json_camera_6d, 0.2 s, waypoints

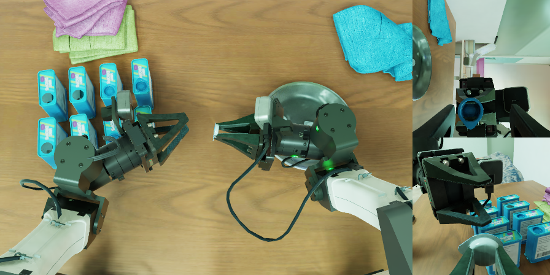R 28 -9 752, -99 -12 5, 13 -92 38, 16. L -43 -22 740, 86 -47 20, 4 -33 -94, 43. Camera 915, 2 -33 -94
{"right": {"position": [0.028, -0.009, 0.752], "rotation": [0.003, -0.379, -0.925, 0.130, -0.917, 0.376], "gripper": 0.016}, "left": {"position": [-0.043, -0.022, 0.740], "rotation": [-0.510, -0.817, 0.268, 0.037, -0.332, -0.942], "gripper": 0.043}}

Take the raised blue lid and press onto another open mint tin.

{"right": {"position": [0.025, -0.015, 0.741], "rotation": [0.012, -0.342, -0.940, 0.111, -0.933, 0.341], "gripper": 0.008}, "left": {"position": [-0.037, -0.017, 0.740], "rotation": [-0.502, -0.817, 0.285, 0.028, -0.344, -0.938], "gripper": 0.043}}
